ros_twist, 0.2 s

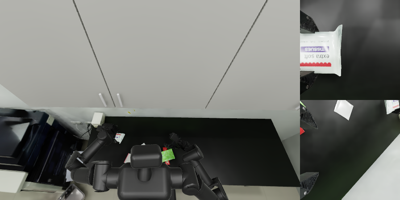R 350 -163 124, 45 52 -72, 82 -56 11, 86. L 378 291 54, 1 -10 -100, 98 -17 3, 69. Camera -97 -40 1403, 55 3 -83, 2 -100 -1

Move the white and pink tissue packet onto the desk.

right_twist: {linear: {x: -0.034, y: 0.173, z: -0.058}, angular: {x: -0.18, y: 0.06, z: 0.76}}
right_gripper: {position: 0.087}
left_twist: {linear: {x: 0.088, y: -0.011, z: -0.089}, angular: {x: 0.28, y: 0.07, z: 0.61}}
left_gripper: {position: 0.055}
